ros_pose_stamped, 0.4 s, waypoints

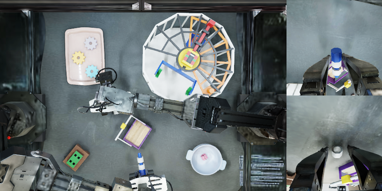R 33 99 17, -26 -6 -96, 21 -98 0, 37. L -187 -4 101, 0 1 -100, -17 99 1, 21. Camera 113 0 897, -3 -1 -100, 0 -100 1
right_pose: {position: {x: 0.0327, y: 0.0995, z: 0.0167}, orientation: {x: 0.985, y: 0.105, z: -0.134, w: 0.014}}
right_gripper: {position: 0.0368}
left_pose: {position: {x: -0.1865, y: -0.0043, z: 0.1010}, orientation: {x: -0.085, y: 0.996, z: 0.007, w: 0.002}}
left_gripper: {position: 0.0215}

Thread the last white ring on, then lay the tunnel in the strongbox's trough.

right_pose: {position: {x: 0.0313, y: 0.1007, z: 0.0173}, orientation: {x: 0.985, y: 0.107, z: -0.135, w: 0.016}}
right_gripper: {position: 0.0124}
left_pose: {position: {x: -0.1865, y: -0.0043, z: 0.1010}, orientation: {x: -0.085, y: 0.996, z: 0.006, w: 0.002}}
left_gripper: {position: 0.0000}
